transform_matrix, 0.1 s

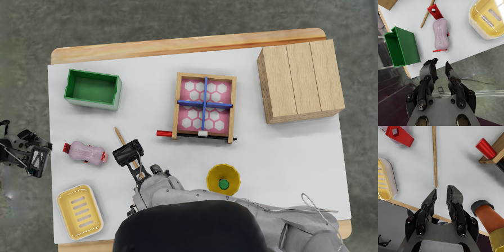R 276 84 65, 27 15 -95, 44 -90 -2, 23. L 371 348 82, 10 -62 -78, -85 35 -39, 17. Camera 186 -9 1345, 17 -1 -99, -8 -100 0
right matrix: 0.856 0.439 0.274 0.276 0.412 -0.898 0.153 0.084 0.313 -0.018 -0.950 0.065; gripper: 0.023
left matrix: -0.518 -0.849 0.104 0.371 -0.704 0.354 -0.616 0.348 0.486 -0.392 -0.781 0.082; gripper: 0.017

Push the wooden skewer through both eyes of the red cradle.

right matrix: 0.855 0.442 0.270 0.271 0.418 -0.897 0.144 0.093 0.306 -0.010 -0.952 0.055; gripper: 0.022
left matrix: -0.505 -0.854 0.129 0.376 -0.714 0.328 -0.619 0.351 0.486 -0.404 -0.775 0.078; gripper: 0.016
